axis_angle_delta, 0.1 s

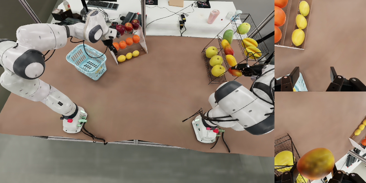R 305 -656 340, 47 48 -74, 10 81 58, 66. L 462 239 280, 8 -19 -98, -75 -65 6, 68. Camera -286 2 1112, 44 2 -90, 7 -100 1

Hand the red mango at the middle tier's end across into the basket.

right position: 1.4 3.2 0.8; rotation: 0.32 -0.20 0.93 10.7; gripper: 2.6
left position: -0.4 -4.0 1.2; rotation: 0.54 -0.50 -0.68 6.6; gripper: 6.8
